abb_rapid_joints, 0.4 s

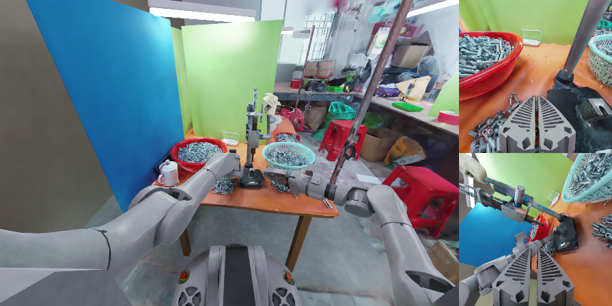R joints -73 -14 20 -84 55 -71 32, 362 -132 145, 62 78 -14, 21 -33 -92, 16. L joints 43 -8 26 -49 -30 39 29, 530 11 17, 74 -4 -67, -5 -100 0, 5. Base. Camera -241 23 594, 87 1 -50, 1 -100 0
T_ROB_R: MoveAbsJ [-73.1,-14.5,19.7,-83.5,55.4,-71.2,31.9], vmax, fine, tool0;
T_ROB_R: g_MoveTo 15.9;
T_ROB_L: MoveAbsJ [42.6,-8.2,25.9,-49.0,-30.4,38.6,28.9], vmax, fine, tool0;
T_ROB_L: g_MoveTo 5.0;
Set_base [0.0,0.0,0.0];

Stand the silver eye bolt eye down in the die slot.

T_ROB_R: g_MoveTo 16.9;
T_ROB_L: MoveAbsJ [38.4,-10.1,26.0,-39.9,-29.7,34.0,27.0], vmax, fine, tool0;
T_ROB_L: g_MoveTo 18.5;
